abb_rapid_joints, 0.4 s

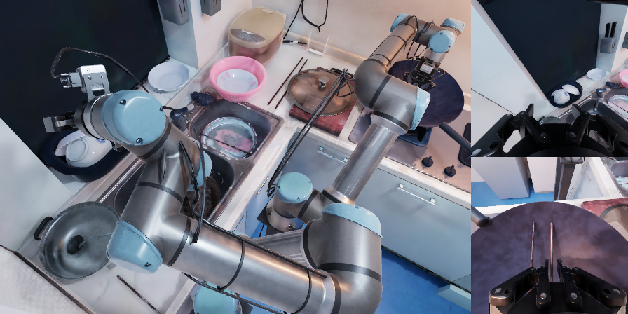R joints -184 -143 -37 -108 89 -1, -184 -947 329, 1 31 -95, 100 -5 -1, 22. L joints -69 -52 -98 -69 70 -138, 393 127 813, 81 -6 -59, -33 -87 -36, 88. Camera -127 299 1315, 32 -46 -83, -82 -57 0
T_ROB_R: MoveAbsJ [-183.7,-143.1,-37.2,-107.9,89.5,-0.5], vmax, fine, tool0;
T_ROB_R: g_MoveTo 21.9;
T_ROB_L: MoveAbsJ [-69.0,-51.9,-97.7,-69.1,70.1,-138.0], vmax, fine, tool0;
T_ROB_L: g_MoveTo 87.6;

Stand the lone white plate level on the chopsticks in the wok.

T_ROB_R: MoveAbsJ [-179.7,-127.4,-55.4,-101.1,93.6,2.5], vmax, fine, tool0;
T_ROB_R: g_MoveTo 22.3;
